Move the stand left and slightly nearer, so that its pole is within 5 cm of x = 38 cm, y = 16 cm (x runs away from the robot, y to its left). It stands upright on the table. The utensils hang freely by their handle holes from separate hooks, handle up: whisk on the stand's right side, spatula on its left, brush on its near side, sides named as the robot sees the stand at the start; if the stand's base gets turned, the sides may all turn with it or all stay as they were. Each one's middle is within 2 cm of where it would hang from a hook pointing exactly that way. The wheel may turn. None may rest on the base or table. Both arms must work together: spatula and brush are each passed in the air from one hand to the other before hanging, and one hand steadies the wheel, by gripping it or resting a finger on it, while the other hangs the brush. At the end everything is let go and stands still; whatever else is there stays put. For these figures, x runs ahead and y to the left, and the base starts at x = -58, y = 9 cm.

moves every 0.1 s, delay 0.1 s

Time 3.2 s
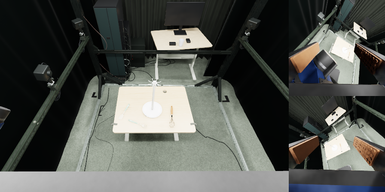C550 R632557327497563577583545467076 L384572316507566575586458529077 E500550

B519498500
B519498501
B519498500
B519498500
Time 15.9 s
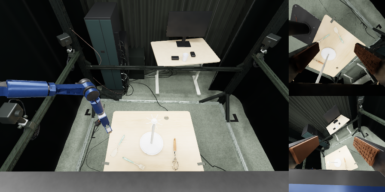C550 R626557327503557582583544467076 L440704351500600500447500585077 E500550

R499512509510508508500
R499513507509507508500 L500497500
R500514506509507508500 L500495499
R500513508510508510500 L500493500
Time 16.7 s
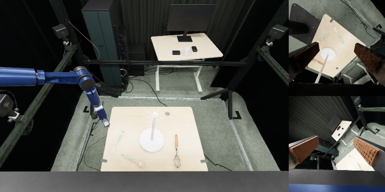C550 R625544336503542591559572465076 L439686352500600500446500584077 E500550

R500512505508506509500 L500491499
R500514506509507513500 L500491499
R500512504507505508500 L500491499
R500512504508505508500 L500491499
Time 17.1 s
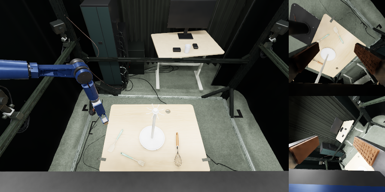C551 R625541336503535594545583467076 L440679350500600500446500584077 E500550

R500514505509505513500 L499490499
R500511503507504509500 L499490499
R499511503507504509500 L500491499
R499513505509505514500 L500491499
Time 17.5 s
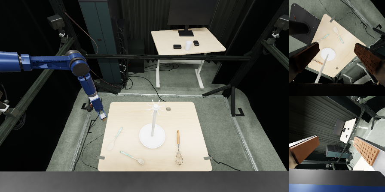C551 R625535335505527596529592473076 L440670349500600500447500585077 E500550

R501515505506504517500 L500491499
R500512502507503509500 L500490499
R500512502508504509500 L500490499
R500513503507503514500 L500491500
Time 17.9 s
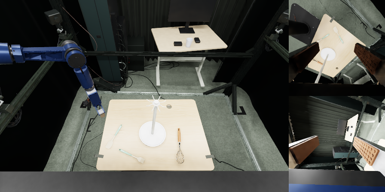C551 R626526341504520598508598480076 L441657353500600500446500584077 E500550

R500511501506503508500 L500491499
R500511501507503509500 L500491499
R499513502509502514500 L500490499
R501515502506502517500 L499491499
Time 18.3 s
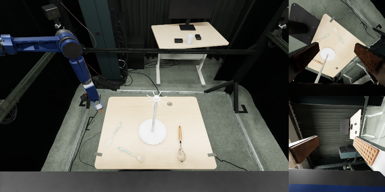C551 R625520340504512599489599488076 L440647352500600500447500585077 E500550

R500511501506503510500 L500491500
R499511501508502509500 L500491499
R500513501507500515500 L500490499
R500512500506502510500 L500490499
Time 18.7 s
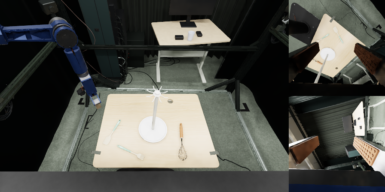C550 R626514342503506600473596495076 L441638352500600500445500584077 E500550

R499511500507502509500 L500491499
R499513500508501513500 L500491499
R500511499506501510500 L500490499
R500500498510500507500 L500490499
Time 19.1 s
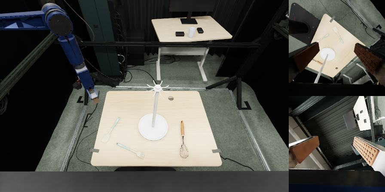C551 R626508341505498600454589505076 L440628352500600500446500584077 E500550

R499491497515499508500 L500491499
R501490494513498509500 L500491499
R500498495509500505500 L500490500
R500498495510501505500 L500490499
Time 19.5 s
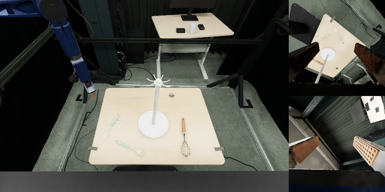C551 R626489342504480598445581519076 L440614353500600500446500584077 E500550

R499497496509500504500 L500490499
R500497493509499504500 L500491499
R500494490511498505500 L500491500
R500493490511498505500 L500491499
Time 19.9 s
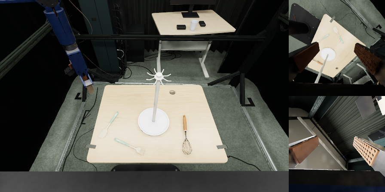C551 R624479336503465594439573529076 L439607350500600500445500584077 E500550

R500499495505499503500 L500491499
R500502499 L500491500
L500491499
L500492499
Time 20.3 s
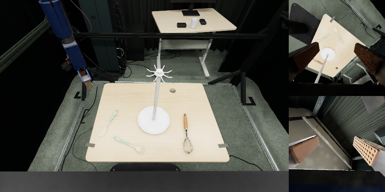C551 R626472334505461592437570533076 L441599351500600500446500584077 E500550

L500495500
L500497500
hold
hold
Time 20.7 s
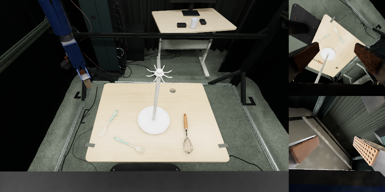C551 R626472334505461592437570533076 L441598351500600500446500584077 E500550

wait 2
L502508505500498500500
L508531519500492500500
L514562534500485499500
L516591539499480499500
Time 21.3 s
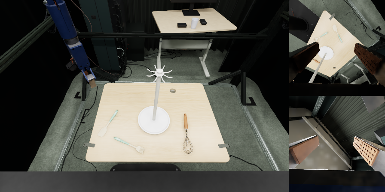C551 R626472334505461592437570533076 L444610360501600501436500577077 E500550

L514614534499478500500
L510629522499477501500
L504631506498479501500
L500619491498482501500
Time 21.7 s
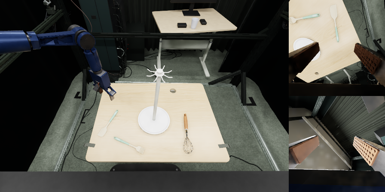C551 R626472334505461592437570533076 L448654372501600501416500554077 E500550

L498595483498486501500
L498558485499492501500
L499523492
L500505498
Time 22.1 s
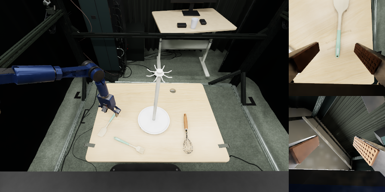C551 R626472334505461592437570533076 L448687367500600500408500539077 E500550

hold
hold
hold
R500501500501497506500 L497504497500501500460
R500501500501495513500 L494508493500502500460
